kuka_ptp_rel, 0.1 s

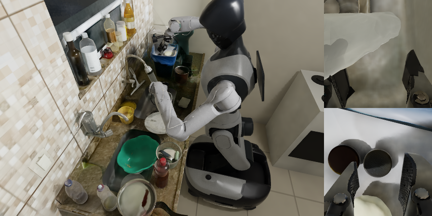R joints 62 -28 -63 -82 20 -18 55, 505 -436 330, 40 18 -90, 42 -91 0, 41. L joints 32 -62 -29 -99 31 -39 -70, 371 -5 172, -2 -48 -88, -99 11 -4, 49. Camera 136 983 1129, 17 -69 -71, -97 -25 1

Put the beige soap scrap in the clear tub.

R: PTP_REL {A1 1.06, A2 -0.26, A3 0.23, A4 0.37, A5 0.71, A6 -0.14, A7 1.35}
R: GRIP(42.0)
L: PTP_REL {A1 -0.35, A2 -2.57, A3 0.95, A4 3.75, A5 1.49, A6 -1.67, A7 0.99}
L: GRIP(50.1)
